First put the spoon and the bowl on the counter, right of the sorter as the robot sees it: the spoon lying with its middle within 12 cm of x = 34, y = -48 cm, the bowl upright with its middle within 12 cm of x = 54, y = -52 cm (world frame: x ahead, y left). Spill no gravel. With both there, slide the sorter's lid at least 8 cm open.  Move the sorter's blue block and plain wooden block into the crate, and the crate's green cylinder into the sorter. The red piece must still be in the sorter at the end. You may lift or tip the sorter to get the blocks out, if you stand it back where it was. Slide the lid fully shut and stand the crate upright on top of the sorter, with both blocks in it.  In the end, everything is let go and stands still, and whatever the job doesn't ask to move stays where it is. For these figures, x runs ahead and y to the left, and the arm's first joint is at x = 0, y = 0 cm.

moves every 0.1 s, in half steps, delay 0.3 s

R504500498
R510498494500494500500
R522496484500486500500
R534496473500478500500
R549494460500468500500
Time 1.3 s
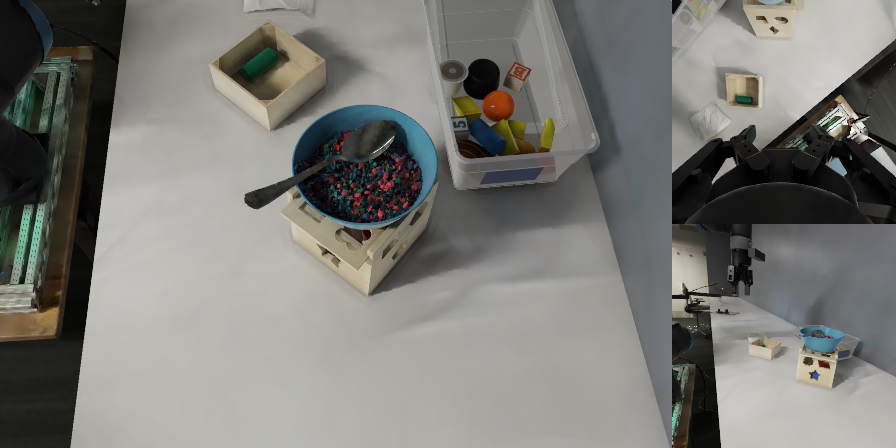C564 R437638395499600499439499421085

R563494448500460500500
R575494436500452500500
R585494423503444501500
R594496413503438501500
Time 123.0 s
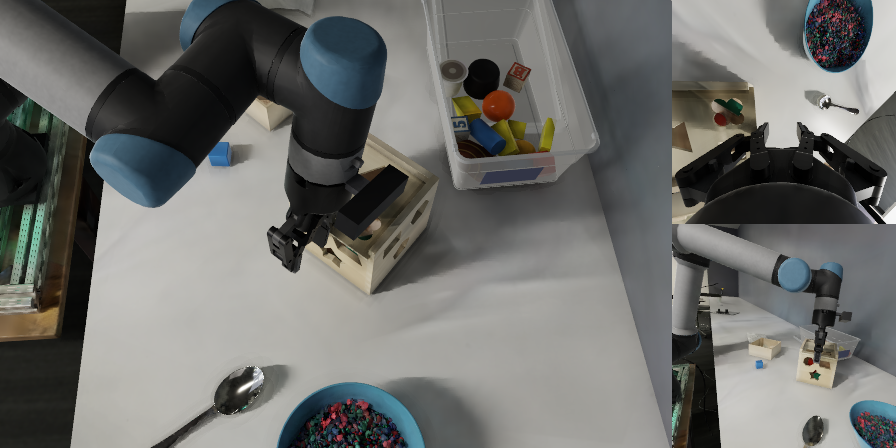C564 R490682327483597480440474424045

R505496502
R501494497
R494486492
R489478485
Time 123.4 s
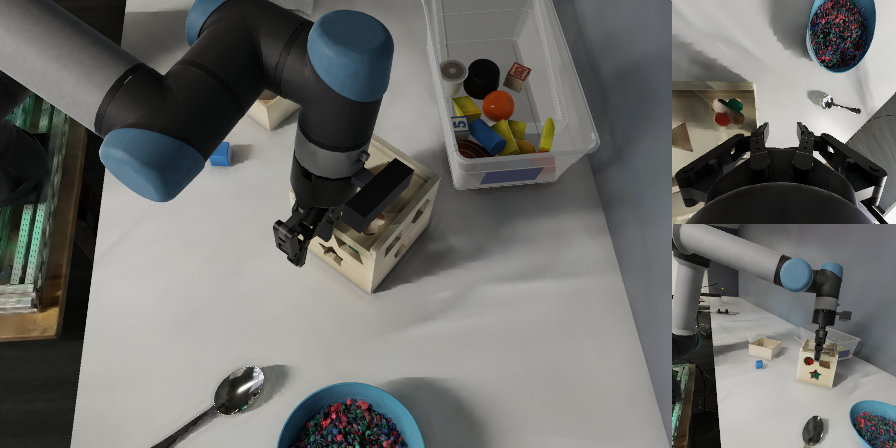C564 R491682329483597480440474424045

R491470484
R493462488
R497456493
R500452496
R502450499
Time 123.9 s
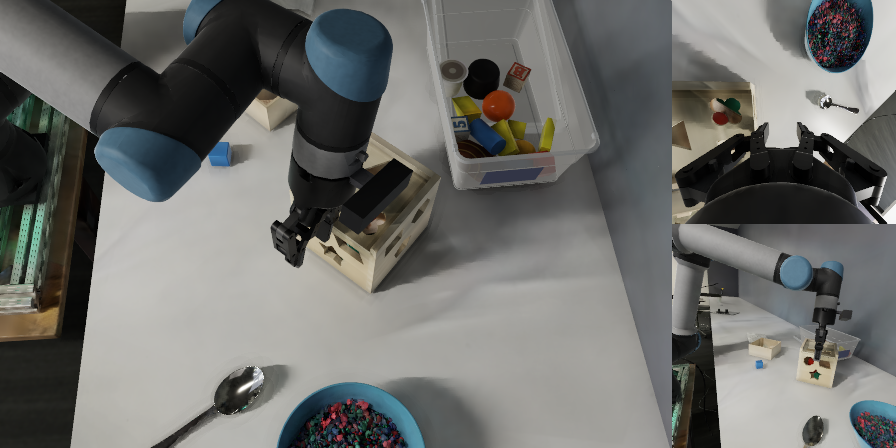C564 R490680327483597480440474424045

R503450501
R503460501
R503470501
R503480501
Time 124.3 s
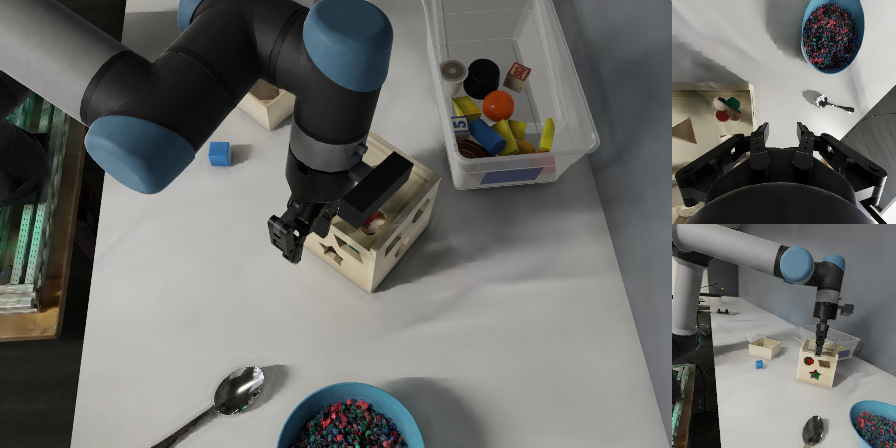C564 R490675327483597480440474424045

R503486501
R502490499
R500494500
hold
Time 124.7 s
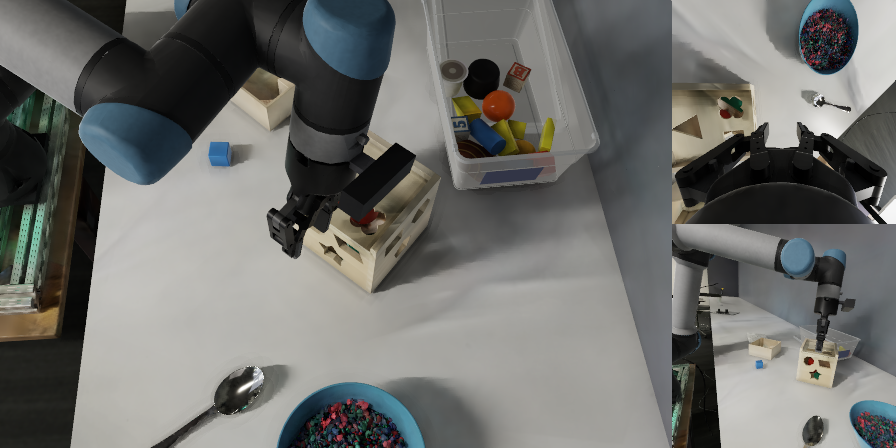C564 R490672327483597480440474424045

hold
hold
hold
R500504500
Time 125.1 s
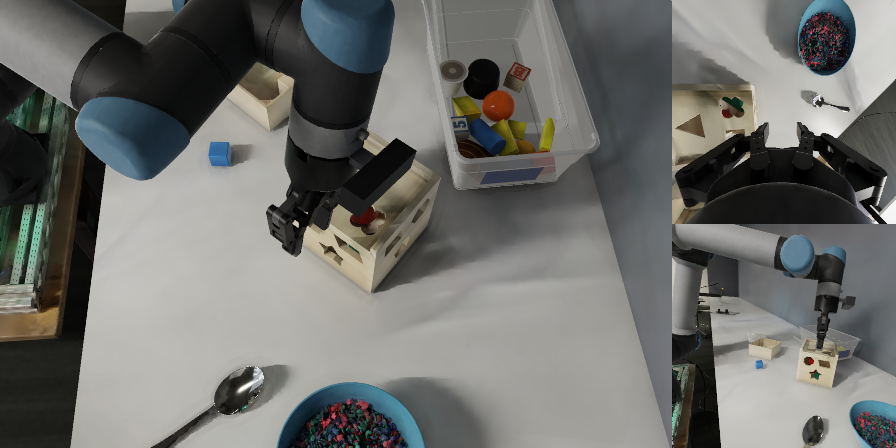C564 R490671327484597480440474424045

R500504500
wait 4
R493502514502496499500
R472500548506484500500
R440500601514468496500
R403504657522450495500
R365512708527434493500
R386512673523444493500
R365526692524436490500
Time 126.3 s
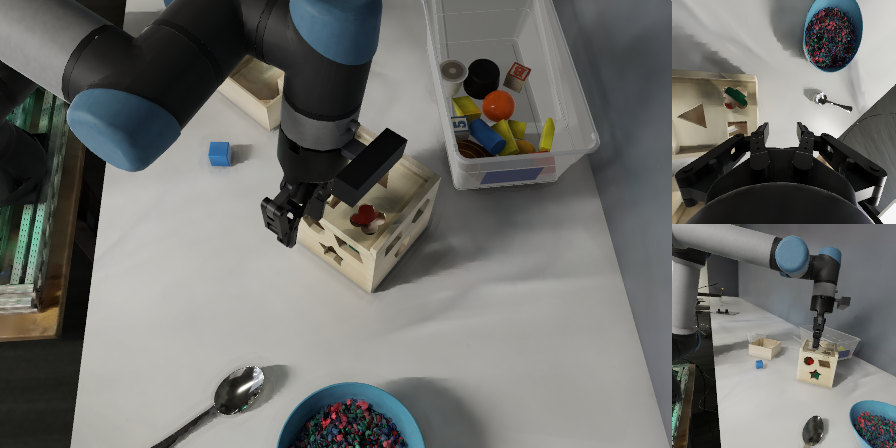C564 R486671335486597482446477419045

R353540698526432489500
R342554704525428487500
R374546661520444490500
R387548640518448490500
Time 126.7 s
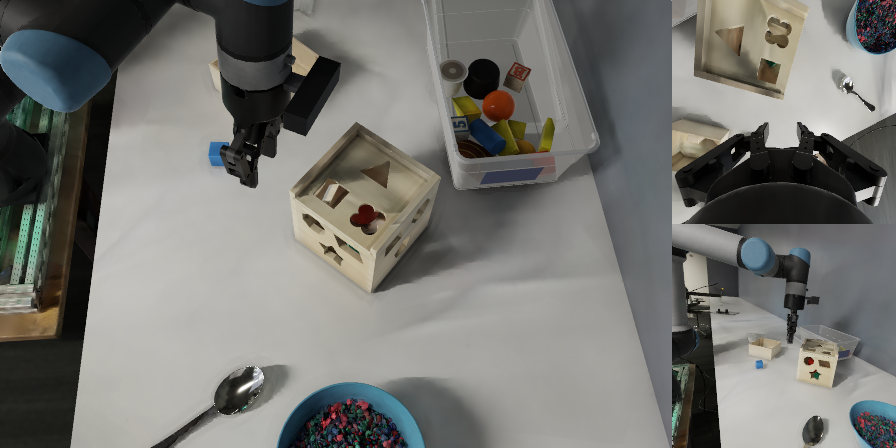C564 R471674358492599490469488406045

R413538603514462492500
R440528570508474494500
R464516543505484496500
R481508523503490497500
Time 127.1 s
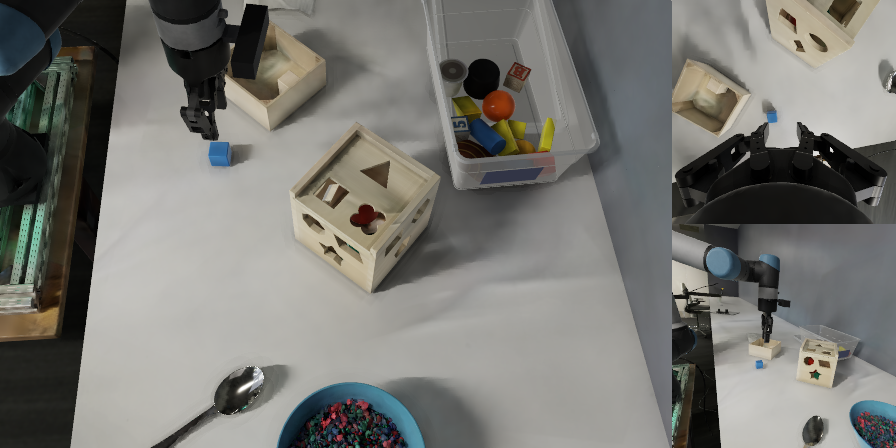C564 R455680377498600498492497400045

R491502510
R496500506
hold
hold
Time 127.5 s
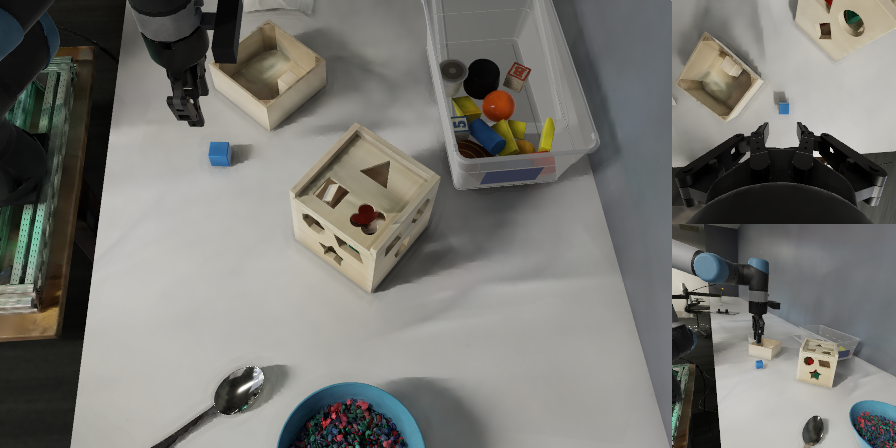C564 R451682383500600500499500400045

hold
hold
hold
hold
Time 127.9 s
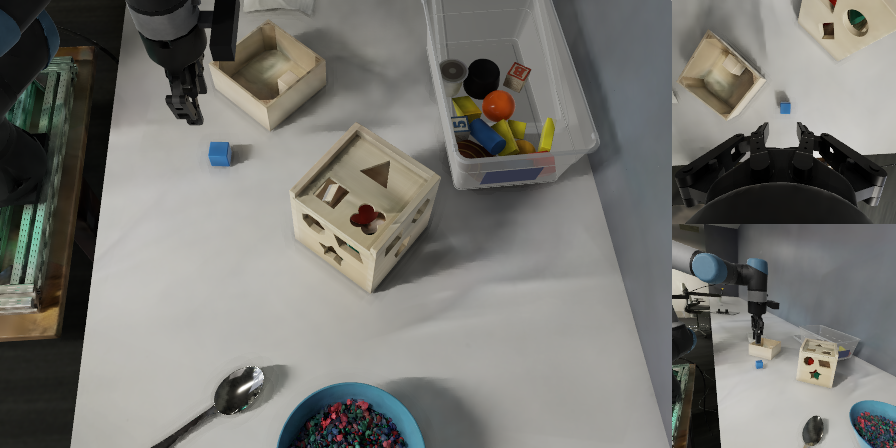C564 R450682383500600500500500400045

R505518496
R514560492500502500500
R523614488500504500500
R523662488
R518680490501506502500
R509660496
R502616499
R498572501
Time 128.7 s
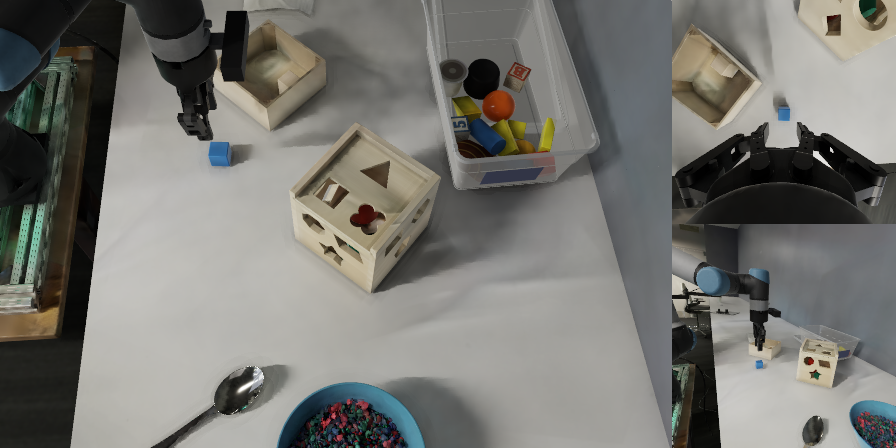C564 R453695382501600500499500400045

R498540501
R498520501
R500510500
R500506500
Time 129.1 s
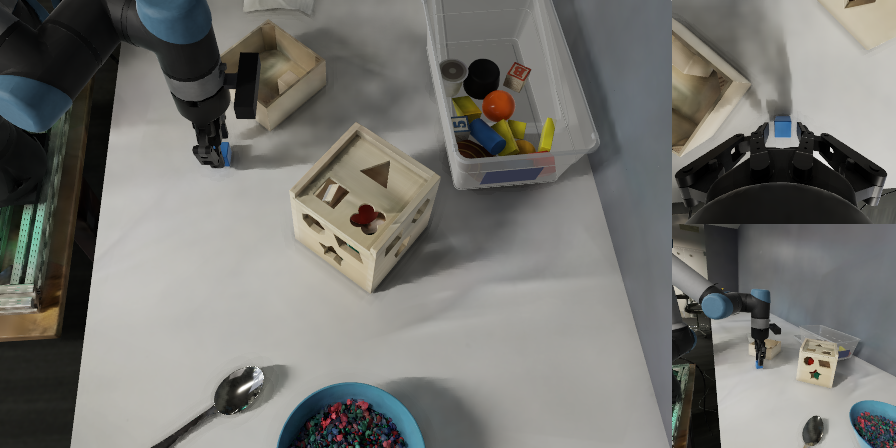C564 R454709382500600500498500400045

hold
hold
hold
hold
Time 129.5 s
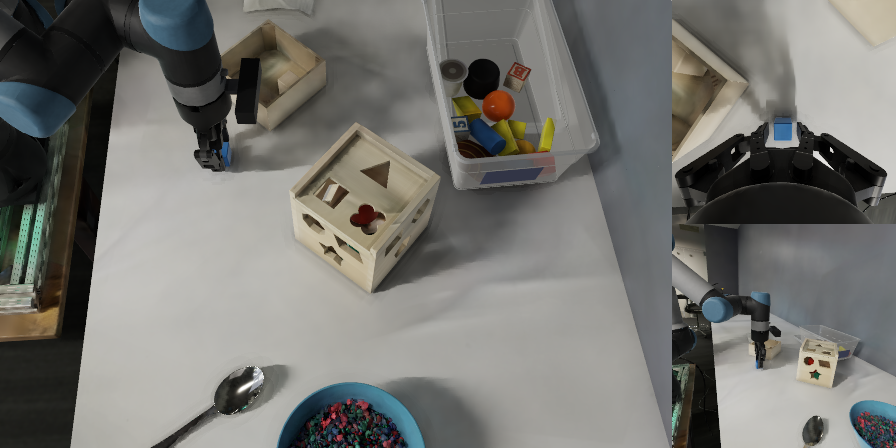C564 R454710382500600500497500400045

hold
hold
hold
R500496500
R502496499
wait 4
R500500500500500500460
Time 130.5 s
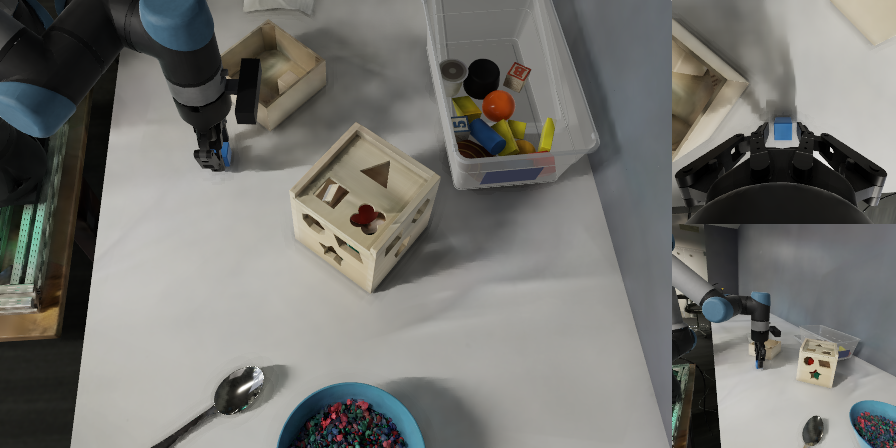C564 R453710382500600500497500400045

R500500500500500500460
R500500500500500500460
hold
R500500500500500500471
